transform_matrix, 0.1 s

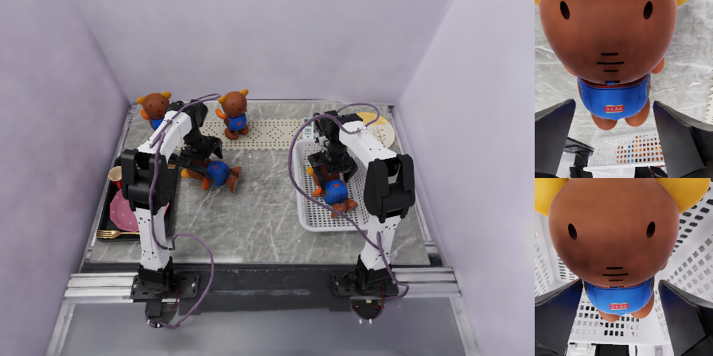R 320 -236 82, -5 -2 -100, 30 -95 0, 85. L 384 180 90, -2 -7 -100, 92 -38 1, 86. Camera -171 12 948, 51 -2 -86, -2 -100 2
right matrix: 0.952 0.302 -0.048 0.320 0.301 -0.953 -0.018 -0.236 -0.051 0.003 -0.999 0.082; gripper: 0.085
left matrix: 0.380 0.925 -0.022 0.384 0.922 -0.380 -0.074 0.180 -0.077 0.008 -0.997 0.090; gripper: 0.086

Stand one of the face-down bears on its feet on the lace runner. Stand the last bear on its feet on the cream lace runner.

right matrix: 0.949 0.310 -0.065 0.314 0.310 -0.951 -0.012 -0.237 -0.065 -0.009 -0.998 0.069; gripper: 0.086
left matrix: 0.376 0.926 -0.032 0.387 0.924 -0.377 -0.062 0.185 -0.069 -0.006 -0.998 0.071
